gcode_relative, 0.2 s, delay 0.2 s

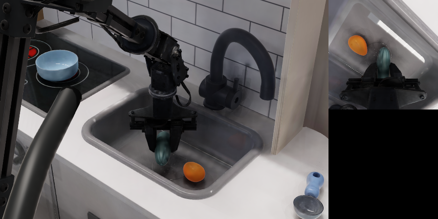R 333 70 37, 1 0 -100, -64 77 0, 24. Camera -147 -350 548, 62 54 -58, 66 -75 0

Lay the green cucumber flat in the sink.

G91 G1 X0.9 Y-0.2 Z-3.9 A0.0 B0.0 C0.0 S9.0
